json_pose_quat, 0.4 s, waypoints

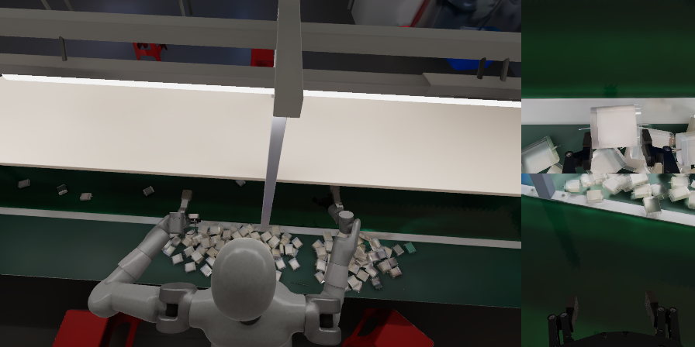R 573 -313 190, 79 23 -57, 29 -96 1, 71. L 431 340 103, 43 1 -90, 6 -100 1, 49. Camera -86 -28 1371, 55 3 -84, 7 -100 2
{"right": {"position": [0.573, -0.313, 0.190], "rotation": [0.062, -0.876, -0.134, -0.459], "gripper": 0.071}, "left": {"position": [0.431, 0.340, 0.103], "rotation": [0.001, -0.975, -0.029, -0.221], "gripper": 0.049}}

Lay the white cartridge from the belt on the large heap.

{"left": {"position": [0.366, 0.340, 0.098], "rotation": [0.001, -0.977, -0.015, -0.215], "gripper": 0.038}}
